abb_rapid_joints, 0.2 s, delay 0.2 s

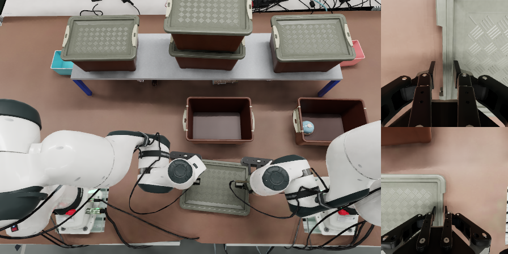R joints 37 5 41 -166 -26 169 110, 28 -187 33, 1 1 -100, -10 -99 -1, 28. L joints -73 14 -8 -147 8 160 -83, 50 85 37, 1 2 -100, -12 -99 -2, 28. Camera -43 32 1036, 32 2 -95, 0 -100 -3
T_ROB_R: MoveAbsJ [37.4,5.1,41.4,-165.7,-26.0,169.1,109.9], vmax, fine, tool0;
T_ROB_R: g_MoveTo 28.4;
T_ROB_L: MoveAbsJ [-73.4,14.3,-8.3,-146.5,8.2,159.9,-83.5], vmax, fine, tool0;
T_ROB_L: g_MoveTo 28.2;

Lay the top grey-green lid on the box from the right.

T_ROB_R: MoveAbsJ [38.4,6.4,40.4,-165.2,-26.7,169.4,110.7], vmax, fine, tool0;
T_ROB_R: g_MoveTo 28.5;
T_ROB_L: MoveAbsJ [-73.6,16.0,-8.1,-146.3,8.7,162.2,-83.7], vmax, fine, tool0;
T_ROB_L: g_MoveTo 27.9;
